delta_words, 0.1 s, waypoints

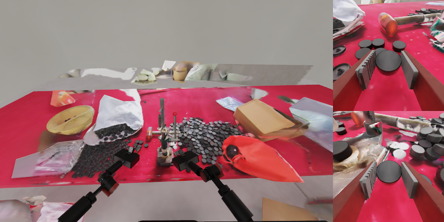R 70 736 467, -36 54 76, 90 0 43, 33. L -227 737 504, 36 41 84, 92 0 -39, 33. Base. Camera 783, -1 60 80, 100 1 0

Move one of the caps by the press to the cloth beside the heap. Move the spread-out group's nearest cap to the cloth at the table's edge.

R right 6 near 4 tipaway 0 close 8 L right 0 tipaway 0 close 7 B500500500
